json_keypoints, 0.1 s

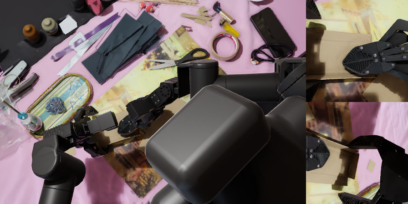R 270 59 23, 8 72 -68, 99 -11 0, 0. L 306 108 4, -6 -35 -94, -94 33 -6, 108. Camera 90 79 1204, 15 -12 -98, -63 -78 0
{"right": {"points": [260.8, -28.1, 105.6, 260.3, 59.9, 23.4, 280.2, 57.8, 23.4]}, "left": {"points": [313.2, 149.3, 116.2, 245.9, 129.1, -0.2, 366.3, 86.3, 8.0]}}

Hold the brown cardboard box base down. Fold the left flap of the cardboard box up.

{"right": {"points": [259.6, -31.1, 101.6, 258.9, 56.1, 18.4, 278.8, 53.9, 18.4]}, "left": {"points": [311.6, 131.0, 110.0, 237.6, 120.8, -3.6, 360.2, 85.2, -8.4]}}
